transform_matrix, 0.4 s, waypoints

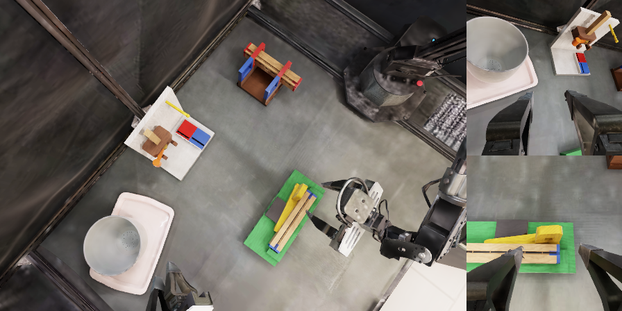R -32 -99 111, 71 9 -69, 12 -99 -1, 61. L 121 203 199, 76 -33 -56, -6 -90 44, 36. Camera 97 35 766, 12 -14 -98, -77 -64 0
right matrix: 0.690 0.120 0.714 -0.032 0.078 -0.993 0.091 -0.099 0.720 -0.007 -0.694 0.111; gripper: 0.061
left matrix: 0.646 -0.058 0.761 0.121 0.303 -0.895 -0.326 0.203 0.700 0.441 -0.561 0.199; gripper: 0.036

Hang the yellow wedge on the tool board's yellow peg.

right matrix: 0.691 0.110 0.715 -0.001 0.072 -0.994 0.083 -0.096 0.720 -0.006 -0.694 0.079; gripper: 0.062
left matrix: 0.646 -0.057 0.761 0.121 0.305 -0.895 -0.326 0.203 0.700 0.443 -0.560 0.199; gripper: 0.037
